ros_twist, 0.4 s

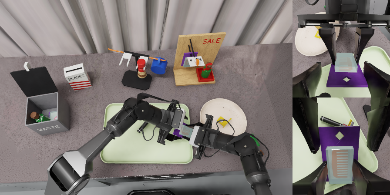R 250 -158 100, 45 64 -62, 89 -36 28, 38. L 261 -127 126, -5 -69 -72, -88 37 -30, 69. Camera 17 -8 848, 46 0 -89, -3 -100 -2

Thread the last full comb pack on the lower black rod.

right_twist: {linear: {x: 0.001, y: -0.001, z: 0.001}, angular: {x: 0.00, y: 0.00, z: 0.00}}
right_gripper: {position: 0.027}
left_twist: {linear: {x: -0.004, y: 0.041, z: 0.039}, angular: {x: 0.02, y: 0.02, z: 0.00}}
left_gripper: {position: 0.070}
